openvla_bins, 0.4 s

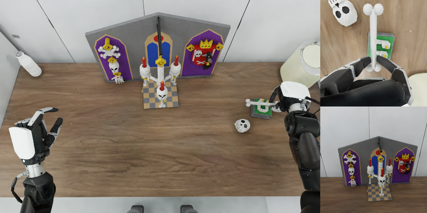R 429 -8 824, 3 41 91, 10 -91 41, 10, tips -7 141 175, -4 170 170, -12 129 110, -34 125 105, -51 127 109. L -317 26 663, 58 -56 59, -10 -77 -63, 25, tips 52 133 169, 48 180 163, 41 131 105, 62 128 97, 78 128 96. Camera 849, 0 -41 -91

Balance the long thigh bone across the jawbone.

147 130 130 128 139 147 0 128 128 128 128 128 128 128 128 128 128 128 128 128 128 128 128 128 128 128 128 128 80 128 128 128 128 128 128 128 128 128 128 128 128 128 128 128
